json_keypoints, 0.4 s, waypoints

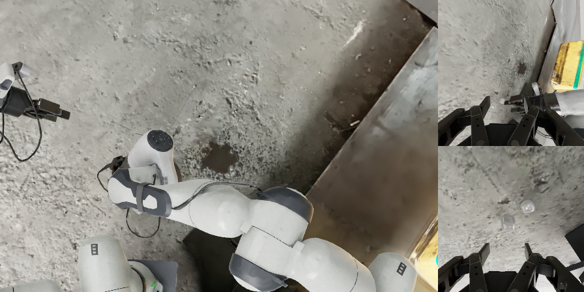R 278 366 137, -26 42 -87, -85 -53 0, 70. L 450 513 310, -6 -71 -70, -6 -70 71, 69. Camera 62 54 1760, 22 1 -98, 5 -100 0
{"right": {"points": [310.0, 316.2, 241.5, 316.3, 390.2, 137.1, 240.2, 342.7, 137.4]}, "left": {"points": [457.4, 597.6, 394.5, 447.0, 481.5, 341.7, 452.4, 543.6, 278.7]}}

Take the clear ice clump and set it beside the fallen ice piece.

{"right": {"points": [310.7, 317.8, 239.3, 317.5, 392.1, 135.0, 240.8, 344.4, 135.2]}, "left": {"points": [457.3, 597.7, 394.5, 447.1, 481.8, 341.6, 452.4, 543.5, 278.9]}}
